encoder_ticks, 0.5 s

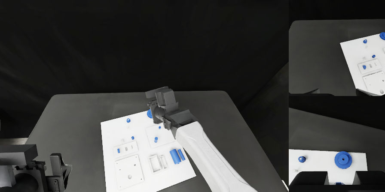R joints 16 133 122 -35 -1 0, 565 -85 110, 66 20 -72, 29 -96 -1, 9. L joints -1 72 72 -40 0 1, 341 243 228, 76 -2 -65, -3 -100 0, 74. Camera 269 -7 642, 63 -4 -77, -6 -100 1
2232,3559,3432,1651,2041,2045,9,2035,2868,2865,1589,2051,2056,74

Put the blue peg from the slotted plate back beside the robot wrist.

2170,3660,3536,1634,1984,1979,0,2035,2868,2865,1589,2051,2056,74
